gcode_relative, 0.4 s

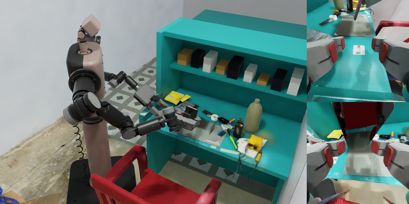R 616 -47 117, 42 79 -45, 84 -53 -15, 64. L 489 70 50, 67 -50 -54, -60 -80 1, 93. Camera 173 -1554 1294, 11 82 -56, 99 -14 0

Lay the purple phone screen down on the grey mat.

T1 G91 G1 X10.9 Y0.1 Z15.9 A-7.8 B-14.6 C7.1 S14.3
T2 G91 G1 X-3.7 Y3.0 Z27.1 A-14.4 B13.2 C10.9 S106.0
